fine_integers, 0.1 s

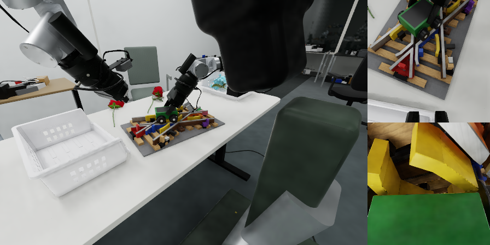R 322 20 96, 32 52 -79, -85 53 0, 72. L 243 273 242, 14 -60 -79, -97 -22 0, 16. Camera -295 509 447, 62 -62 -48, -70 -71 0
32159,1960,9646,-12320,22153,4168,7208,24264,27266,24219,20639,-16460,7148,1623

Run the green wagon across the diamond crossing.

32584,2507,9162,-12393,22341,4037,6628,24259,27267,24214,20664,-16454,7150,1588
